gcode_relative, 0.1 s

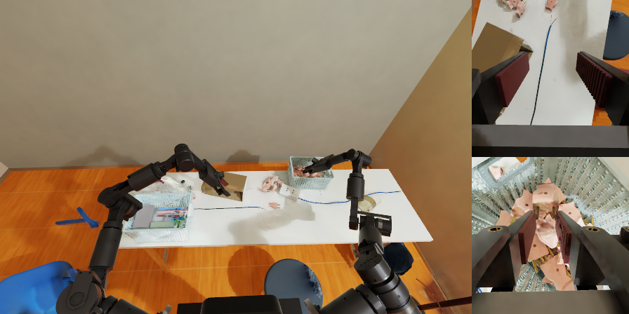R 754 -470 124, 42 31 -85, 69 -72 8, 23. L 529 33 274, 6 -46 -88, -99 -17 2, 56. Camera -77 13 1198, 67 -3 -75, -4 -100 0

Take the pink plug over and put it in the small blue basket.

T1 G91 G1 X1.1 Y0.6 Z3.3 A-0.2 B0.0 C0.0 S58.4
T2 G91 G1 X0.0 Y0.0 Z0.0 A0.0 B0.0 C0.0 S58.4
